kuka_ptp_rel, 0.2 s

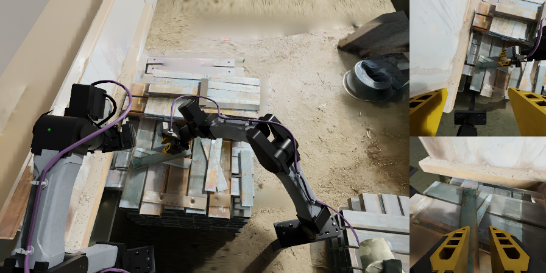R joints 38 135 96 -9 -43 -37, 371 129 48, -5 84 -54, 100 6 0, 27. L joints -16 79 97 -83 -8 -14, 278 254 294, 45 1 -89, 1 -100 -1, 93. Camera -96 56 889, 50 -8 -86, -17 -99 0

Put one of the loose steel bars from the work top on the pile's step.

R: PTP_REL {A1 -0.08, A2 -0.01, A3 0.05, A4 -0.08, A5 -0.05, A6 -0.06}
R: GRIP(26.3)
